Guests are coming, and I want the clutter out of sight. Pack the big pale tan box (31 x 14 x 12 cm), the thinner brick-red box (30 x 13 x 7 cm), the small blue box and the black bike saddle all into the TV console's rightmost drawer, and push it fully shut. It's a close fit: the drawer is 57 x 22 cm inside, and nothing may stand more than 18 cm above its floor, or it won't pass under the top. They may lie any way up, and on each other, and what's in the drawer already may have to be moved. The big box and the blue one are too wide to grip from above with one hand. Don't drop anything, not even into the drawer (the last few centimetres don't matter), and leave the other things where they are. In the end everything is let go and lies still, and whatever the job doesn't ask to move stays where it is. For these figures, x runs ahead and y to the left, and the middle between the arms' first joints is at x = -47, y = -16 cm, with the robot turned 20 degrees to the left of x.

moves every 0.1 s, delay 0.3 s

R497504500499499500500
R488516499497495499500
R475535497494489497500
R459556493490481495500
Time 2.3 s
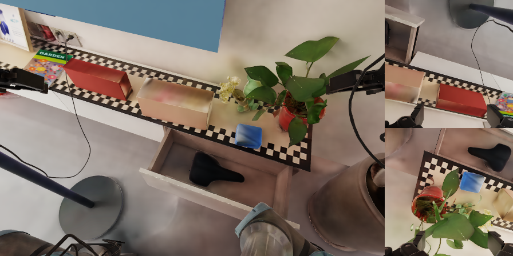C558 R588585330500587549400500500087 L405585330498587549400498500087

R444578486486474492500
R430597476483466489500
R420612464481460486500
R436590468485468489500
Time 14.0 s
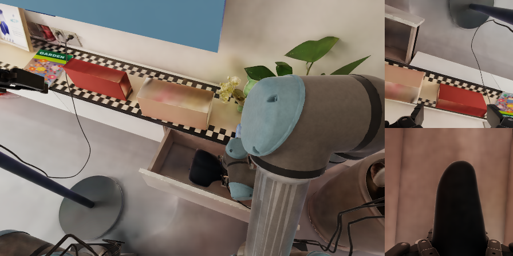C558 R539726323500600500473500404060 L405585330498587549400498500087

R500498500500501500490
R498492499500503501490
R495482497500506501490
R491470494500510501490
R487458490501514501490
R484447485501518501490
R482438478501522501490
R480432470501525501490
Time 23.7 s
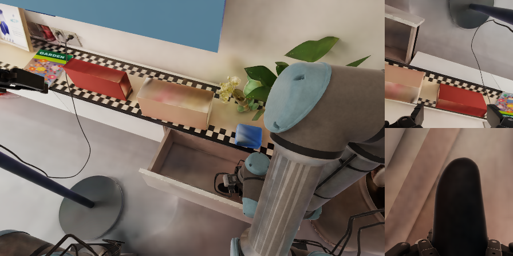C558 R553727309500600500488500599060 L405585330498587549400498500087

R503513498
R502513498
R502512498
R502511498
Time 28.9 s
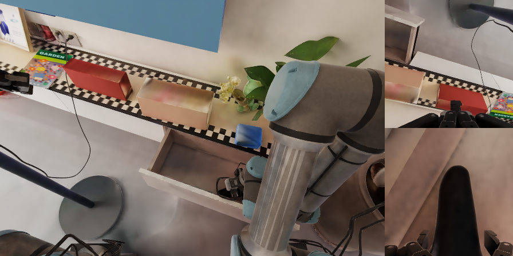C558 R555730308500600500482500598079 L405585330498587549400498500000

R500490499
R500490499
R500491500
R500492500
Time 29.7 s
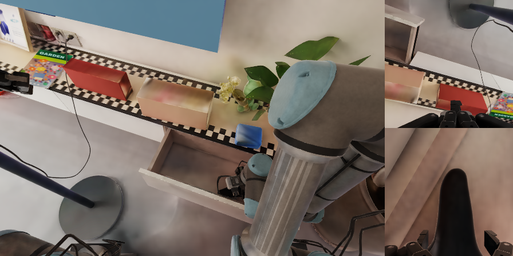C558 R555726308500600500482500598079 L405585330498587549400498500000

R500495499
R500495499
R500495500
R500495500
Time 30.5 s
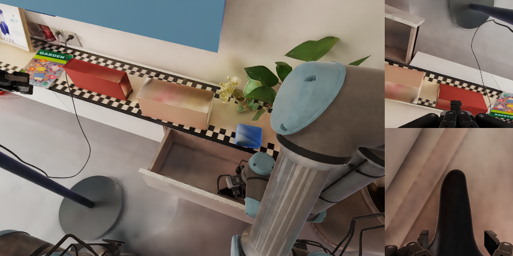C558 R555724308500600500482500598079 L405585330498587549400498500000

R500495499
R500496499
R499497499
hold
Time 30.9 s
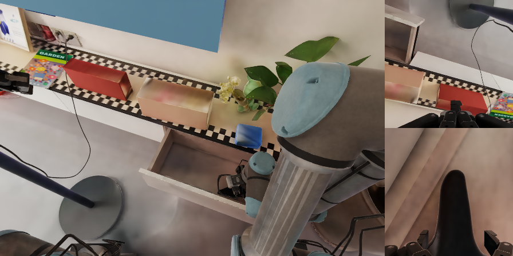C558 R555723308500600500482500598079 L405585330498587549400498500000

hold
hold
hold
L504500504
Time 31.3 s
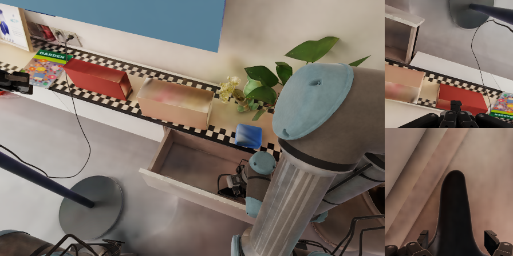C558 R555722308500600500482500598079 L405585330498587549400498500000

L514501514500502498500
L530503530499503495500
L551506549499506492500
L574512568498508488500
L598519584497510486500
L582517569497508488500
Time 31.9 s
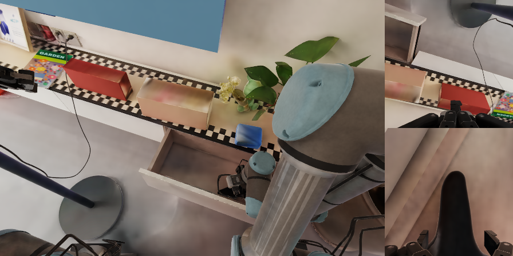C558 R555722308500600500482500598079 L409586335501588548400500502000

L600525576496510486500
L618535580495511484500
L598530564496509487500
L620543569495511485500
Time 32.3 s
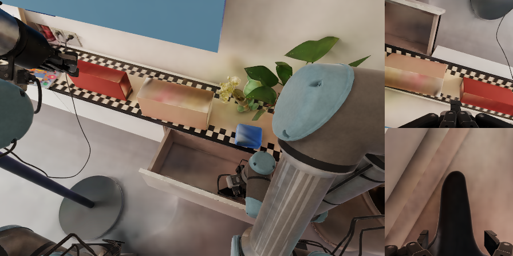C558 R555722308500600500482500598079 L430590352514588546401511509000

L590534550496508489500
L614549554494511487500
L588539540495508490500
L614556543493511487500
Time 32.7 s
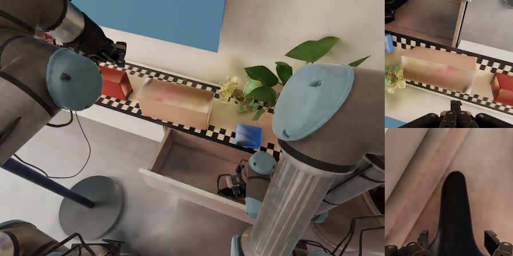C558 R555722308500600500482500598079 L456598368528587540404523516000

L588544531495508490500
L614563532493511487500
L588550523494508490500
L612569521492511488500
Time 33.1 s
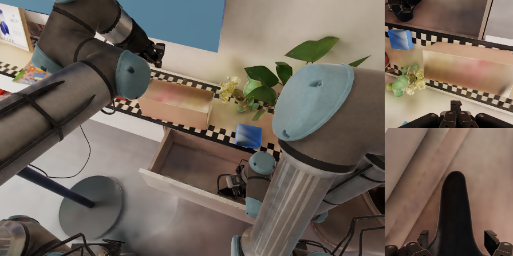C558 R555722308500600500482500598079 L477608378538586534408532522000

L586554514494508491500
L606572509492510489500
L618588501490512488500
L597574499492510490500
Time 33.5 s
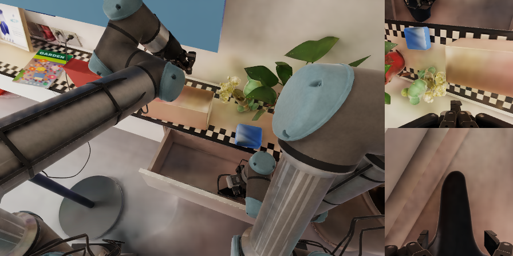C558 R555722308500600500482500598079 L505623384549584525414543527000

L603585490491511489500
L601589482490511489500
L579571484492509492500
L576574478492509492500
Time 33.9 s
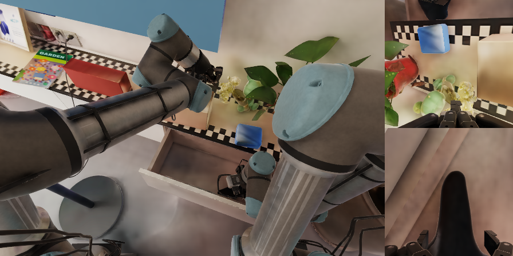C558 R555722308500600500482500598079 L530642384558580514420552531000

L568570476492509493500
L560565475493508493500
L547552478494506495500
L531536484496504496500
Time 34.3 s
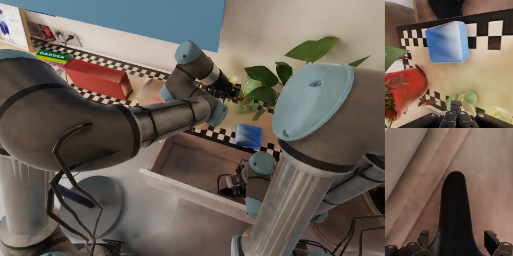C558 R555722308500600500482500598079 L548658380564577505426559533000

L519521490498502498500
L510511495
L505506497
L503503499
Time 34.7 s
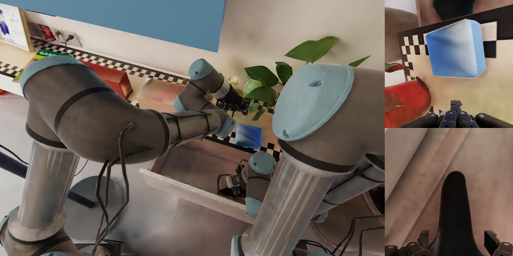C558 R555722308500600500482500598079 L559671375567574497431564534000

L502502499
hold
hold
hold
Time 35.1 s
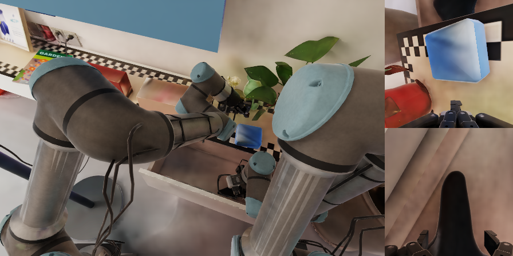C558 R555722308500600500482500598079 L561673374568573497432565534000

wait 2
L503503499
L507508498499498500500
L510512496499497501500
L513514496499496501500
L514516495499496501500
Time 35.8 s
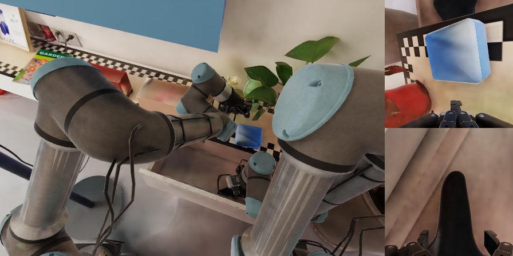C558 R555722308500600500482500598079 L562674374568573497432565534000

L514516494499496501500
L513517493498497501500
L513517492498498501500
L511516489
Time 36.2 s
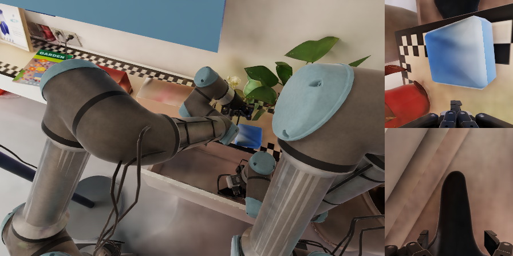C558 R555722308500600500482500598079 L565677373567574498430564531000

L509514487497500500500
L506510484496502500500
L503507481494504500500
L501504484495504500500
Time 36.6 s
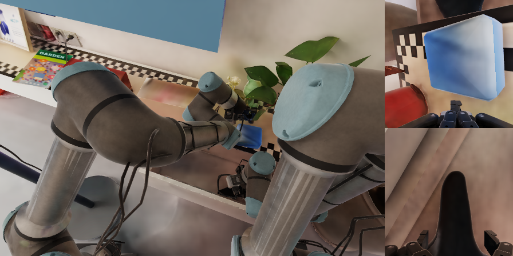C558 R555722308500600500482500598079 L568681370567574498429565529000

L500503483493505501500
L500502483492506501500
L500501484492506501500
L500500485492506501500
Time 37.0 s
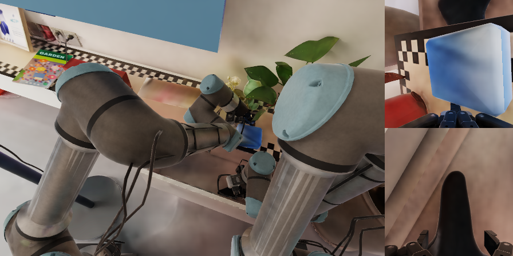C558 R555722308500600500482500598079 L569682367567574493430566528000

L499500486492506501500
L499500487492506501500
L499501488493505501500
L500501489494505501500
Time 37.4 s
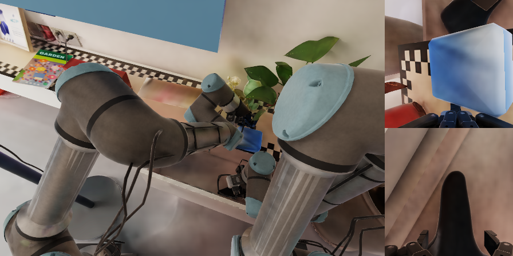C558 R555722308500600500482500598079 L569683362565574485431567527000

L500501490494504501500
L500501491495504501500
L499500492495504501500
L499500493495504501500
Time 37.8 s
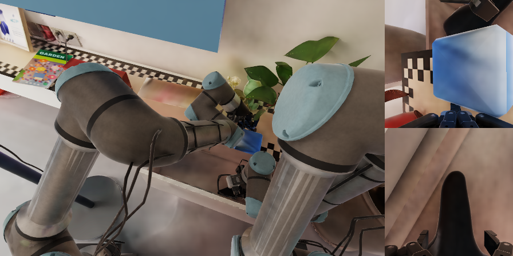C558 R555722308500600500482500598079 L569683360564574478431568526000

L499500494496503501500
L499500495496503501500
L499500495497502501500
L499501496497502500500
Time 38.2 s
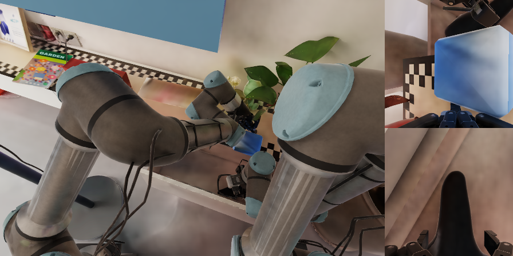C558 R555722308500600500482500598079 L569683357563573472432568526000

L499501496497502500500
L499501496498502500500
L499501496498502501500
L499500496498502501500
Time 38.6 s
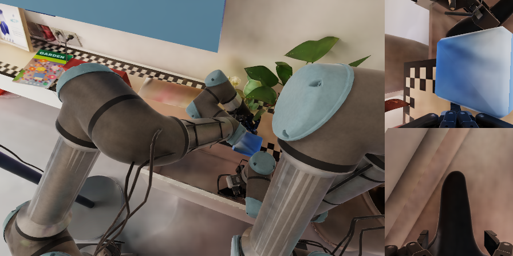C558 R555722308500600500482500598079 L569683356562573469432569525000

L499500496497502501500
L499500496497502501500
L500500496497502500500
L500500496497502500500
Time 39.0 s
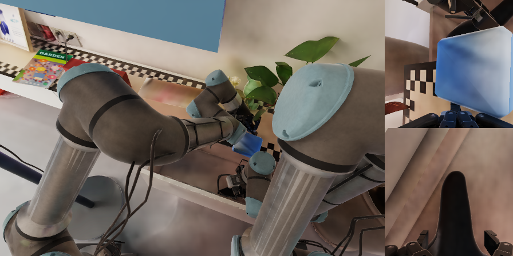C558 R555722308500600500482500598079 L569683355561572467432569525000

L499501496
L499501497
L499501498
hold
